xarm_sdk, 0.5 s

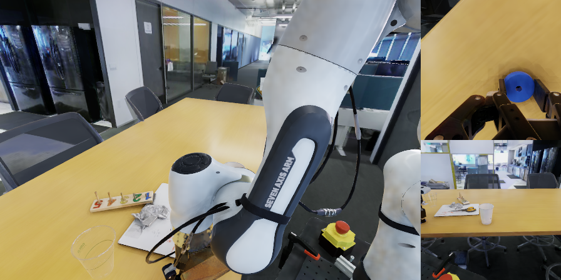R 343 236 15, 0 0 -100, 28 96 0, 37. Camera 115 451 547, 59 -68 -42, -74 -67 3
arm.set_servo_cartesian([342.9, 236.2, 15.3, -179.8, 0.2, 163.7])
arm.set_gripper_position(360)

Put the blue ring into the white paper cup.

arm.set_servo_cartesian([352.2, 211.0, 63.1, -179.8, 0.2, 163.7])
arm.set_gripper_position(5)
